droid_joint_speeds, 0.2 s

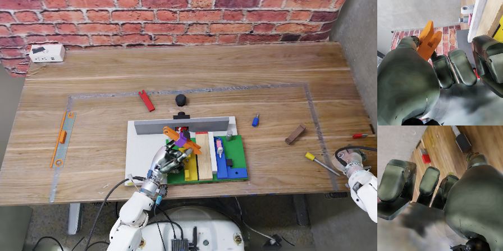R joints -113 -64 33 -112 -72 3 19, 389 -587 59, 6 -43 -90, -99 -16 1, 36, tips 40 -138 241, 42 -185 242, 32 -140 150, 53 -143 142, 67 -149 120. L joints 78 18 20 -105 -28 -9 -9, 443 -4 173, 24 -87 44, 88 0 -48, 27, tips -6 149 237, -7 190 237, 4 149 142, 22 154 132, 41 162 118. Camera 0 22 1123, 48 -2 -88, -5 -100 0

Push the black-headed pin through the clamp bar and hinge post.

[-0.01, 0.01, -0.06, 0.05, -0.14, -0.09, -0.06, 0.64, 0.000, 0.000, 0.000, 0.000, 0.000, 0.000, 0.000, 0.000, 0.000, 0.000, 0.000, 0.000, 0.000, 0.000, 0.000, 0.00, 0.00, 0.00, 0.00, 0.00, 0.00, 0.00, 1.00, 0.000, 0.000, 0.000, 0.000, 0.000, 0.000, 0.000, 0.000, 0.000, 0.000, 0.000, 0.000, 0.000, 0.000, 0.000]
